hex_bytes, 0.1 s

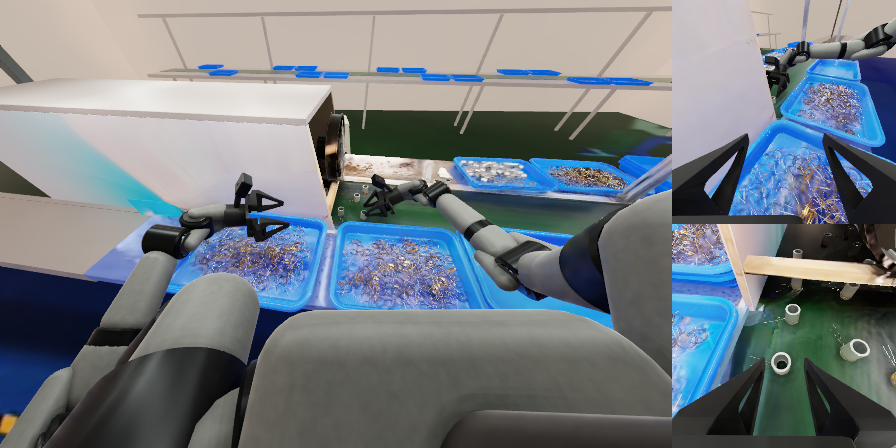R 115 473 528, -82 58 1, 1 0 100, 47. L -149 352 377, 91 26 33, 34 0 -94, 89. Base. Camera 501, 0 72 69, 100 0 0

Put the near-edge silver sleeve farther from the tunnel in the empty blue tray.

7FD7FF8388008008007B7800800800800800800030800800800
